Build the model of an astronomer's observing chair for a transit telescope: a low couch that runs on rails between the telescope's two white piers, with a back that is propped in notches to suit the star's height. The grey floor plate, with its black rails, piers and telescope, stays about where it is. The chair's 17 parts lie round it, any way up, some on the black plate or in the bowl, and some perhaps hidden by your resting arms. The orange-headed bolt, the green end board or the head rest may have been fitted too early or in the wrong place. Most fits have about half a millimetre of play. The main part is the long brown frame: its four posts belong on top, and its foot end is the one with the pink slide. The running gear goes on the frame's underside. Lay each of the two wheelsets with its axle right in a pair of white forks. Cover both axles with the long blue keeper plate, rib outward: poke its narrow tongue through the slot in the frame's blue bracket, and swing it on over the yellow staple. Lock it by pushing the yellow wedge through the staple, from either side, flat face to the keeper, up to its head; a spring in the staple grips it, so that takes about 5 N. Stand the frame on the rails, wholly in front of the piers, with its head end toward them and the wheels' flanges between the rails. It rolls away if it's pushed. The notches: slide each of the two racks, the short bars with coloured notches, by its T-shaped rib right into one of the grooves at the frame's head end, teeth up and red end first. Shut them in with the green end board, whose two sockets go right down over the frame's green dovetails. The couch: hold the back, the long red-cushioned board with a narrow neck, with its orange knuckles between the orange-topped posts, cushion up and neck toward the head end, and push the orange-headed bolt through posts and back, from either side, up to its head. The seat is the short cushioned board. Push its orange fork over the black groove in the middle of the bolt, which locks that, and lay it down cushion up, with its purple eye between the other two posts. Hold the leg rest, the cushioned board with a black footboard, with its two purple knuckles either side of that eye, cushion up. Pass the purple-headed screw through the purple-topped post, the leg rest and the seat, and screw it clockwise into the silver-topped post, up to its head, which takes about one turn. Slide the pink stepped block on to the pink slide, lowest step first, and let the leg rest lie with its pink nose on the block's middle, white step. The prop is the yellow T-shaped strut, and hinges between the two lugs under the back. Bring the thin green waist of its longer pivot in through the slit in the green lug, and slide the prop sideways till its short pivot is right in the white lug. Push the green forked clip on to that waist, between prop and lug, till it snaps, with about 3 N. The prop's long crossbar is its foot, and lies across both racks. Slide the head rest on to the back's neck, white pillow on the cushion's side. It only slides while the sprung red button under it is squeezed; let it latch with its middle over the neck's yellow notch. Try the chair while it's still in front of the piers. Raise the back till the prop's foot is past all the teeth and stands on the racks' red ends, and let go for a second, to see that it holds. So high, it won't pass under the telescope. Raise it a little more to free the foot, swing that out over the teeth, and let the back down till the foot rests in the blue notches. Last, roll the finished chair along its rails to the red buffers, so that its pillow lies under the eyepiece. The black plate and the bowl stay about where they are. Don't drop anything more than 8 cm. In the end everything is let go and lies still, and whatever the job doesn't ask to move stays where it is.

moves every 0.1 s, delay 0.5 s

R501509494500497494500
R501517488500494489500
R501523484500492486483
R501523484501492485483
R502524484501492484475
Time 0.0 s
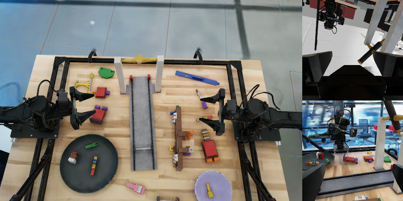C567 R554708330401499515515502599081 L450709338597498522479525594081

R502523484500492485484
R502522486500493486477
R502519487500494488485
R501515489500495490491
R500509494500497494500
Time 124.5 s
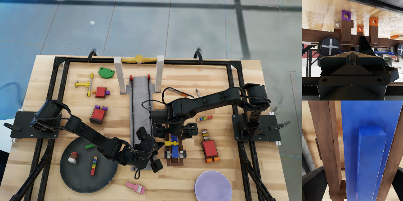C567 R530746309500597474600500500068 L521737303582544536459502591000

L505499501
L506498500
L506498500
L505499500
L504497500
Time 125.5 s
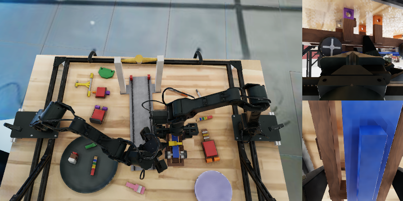C567 R531746309501597474600499501068 L524737302582544537459501591000

L501498500
L502497501
L502497501
L501498500
L501499501
L502498500
L501498500
L497498499501500499500
L494497498
L492498498
L493497498500499499500
L494497497
L494498497
L495497498
L495497499
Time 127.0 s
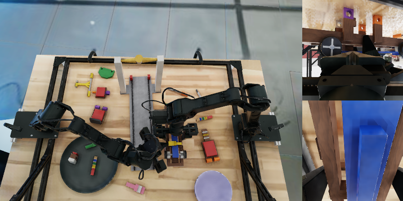C567 R530746309500597474600500501068 L523737302582543537459501591000

L496497498
L496498498
L495498498
L495498498
L496498498
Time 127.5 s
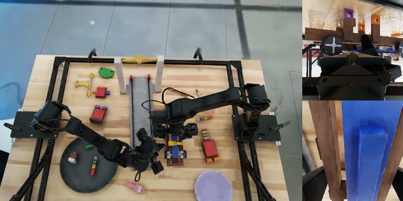C567 R530746309500597474600500501068 L520736301582543537458501591000

L496498498
L495498498
L495498498
L496497498
L498497499
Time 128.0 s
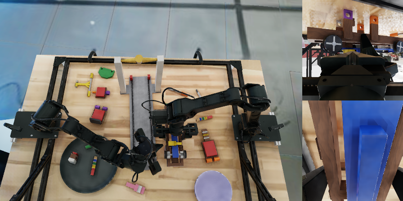C567 R530746309500597474600500501068 L518735300582543538458501591000

L499499500
hold
hold
hold
hold
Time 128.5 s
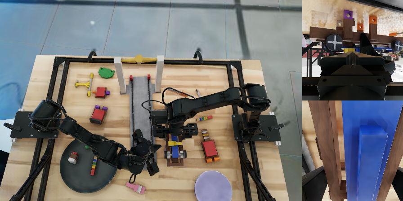C567 R530746309500597474600500501068 L516734299582543538458501591000

L496496499506505499500
L492492499513509498500
L489492496517512497500
L489492493517512497500
L490493491516511497514
L490491491515511497508
L493495494510507498506
L493495494510507498505
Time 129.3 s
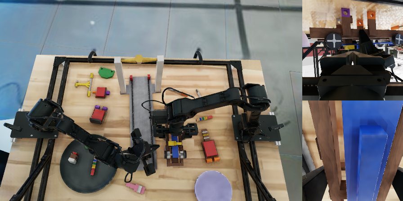C567 R530746309500597474600500501068 L513732299587535534467490594000

L492494492512509498507
L494495494510507499505
L493495494511508498509
L490493493514510497508
L493495495510507498505
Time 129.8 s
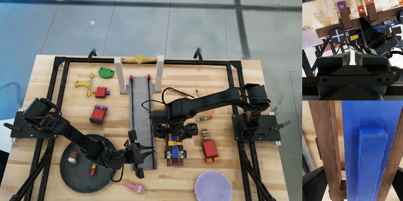C567 R530746309500597474600500501068 L509729295594524526482471594010

L494495497510507498509
L492494498513509498509
L490492498517511497514
L490492499517512497509
L490492502516512497513
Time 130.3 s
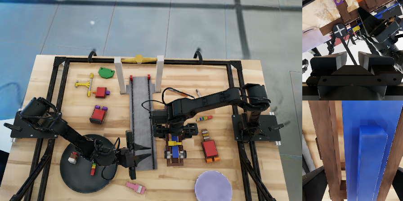C567 R530746309500597474600500501068 L505725292598515514495451587022

L490492504516512497509
L491493507516511497514
L492493509515510497509
L494495507511507498505
L494496508510507498509
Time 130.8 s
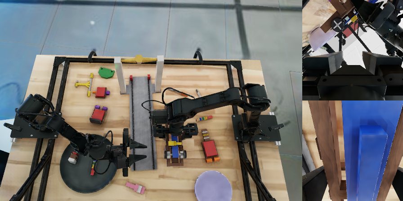C567 R530746309500597474600500501068 L501722292600509499507431573042

L494496510510508498509
L494495510511508498505
L495496510510507498509
L495497511510507499509
L495496512511507498506
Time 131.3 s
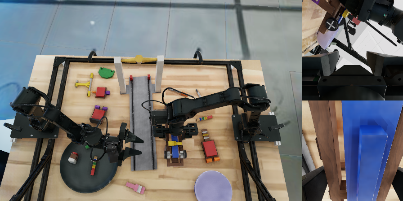C567 R530746309500597474600500501068 L497719296599506485513418555058

L496497509508505499500
L496497508507505499508
L496497510508506499508
L495495514510507498505
L495498510508506499500
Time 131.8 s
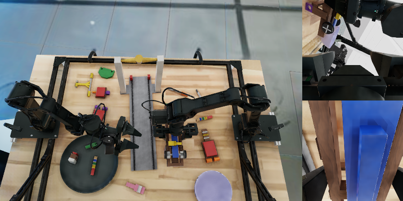C567 R530746309500597474600500501068 L495717302596506473517409538071

L496498509507505499500
L496497510508505499500
L496496511508505498500
L497497509507505499500
L498497507505504499500
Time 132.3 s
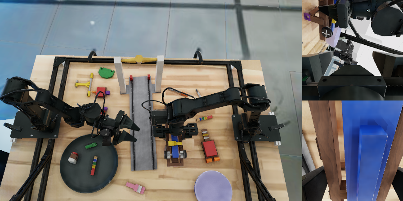C567 R530746309500597474600500501068 L493715307593508464517404523079

L498498506505504499500
L498497507505504499500
L497498506505504499500
L497498505505503499500
L498498505505503499500
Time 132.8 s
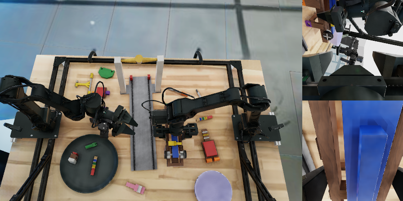C567 R530746309500597474600500501068 L491713312590510458517402511079

L498498505504503499500
L498498504504503499500
L499498504503502499500
L499498503503502499500
L498499504504502500500
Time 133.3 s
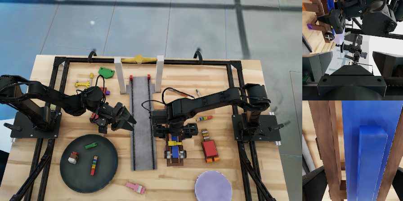C567 R530746309500597474600500501068 L490712315587512453515401503079

L498497503505503499500
L497497504504503499500
L498498503504503499500
L498498504504503499500
L498498503505504499500
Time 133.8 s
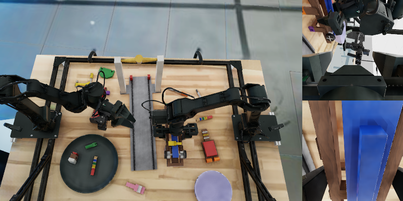C567 R530746309500597474600500501068 L489712316586514450514401496079

L498498504504503499500
L498499502
hold
hold
hold
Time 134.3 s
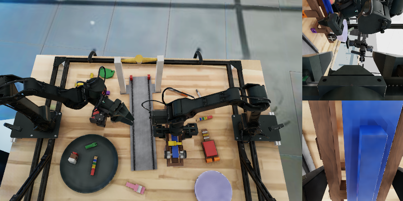C567 R530746309500597474600500501068 L488711318583516446511401489079

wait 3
R500490500
R500478500
R493477499499499509490
R486484497499497517490
R483488496499496520490
R484488495499496520490
